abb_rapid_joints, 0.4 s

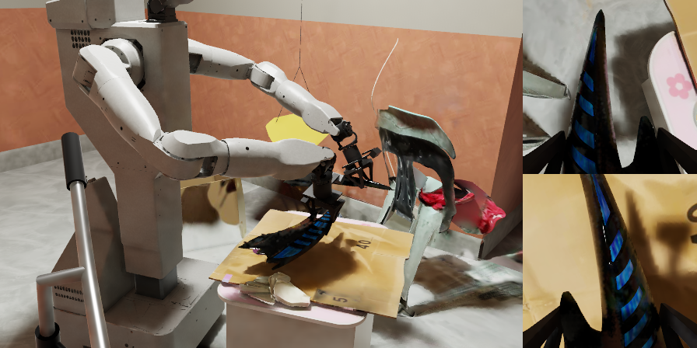R joints -63 -30 82 77 -24 -54 50, 637 -10 119, -1 29 -96, 96 -28 -9, 74. L joints 63 56 -85 -81 87 36 -10, 714 330 116, 51 -17 -84, -29 -96 1, 73. Camera 960 -1448 791, -33 88 -34, 94 35 0
T_ROB_R: MoveAbsJ [-63.4,-29.6,81.6,76.7,-24.3,-54.2,50.4], vmax, fine, tool0;
T_ROB_R: g_MoveTo 74.0;
T_ROB_L: MoveAbsJ [62.8,56.2,-85.4,-80.7,87.1,36.4,-10.2], vmax, fine, tool0;
T_ROB_L: g_MoveTo 73.4;

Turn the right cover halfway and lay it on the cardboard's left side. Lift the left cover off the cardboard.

T_ROB_R: MoveAbsJ [-80.5,-25.0,104.5,70.9,-75.7,-54.5,10.0], vmax, fine, tool0;
T_ROB_R: g_MoveTo 33.4;
T_ROB_L: MoveAbsJ [64.8,56.3,-88.0,-80.8,88.5,35.2,-10.4], vmax, fine, tool0;
T_ROB_L: g_MoveTo 32.4;
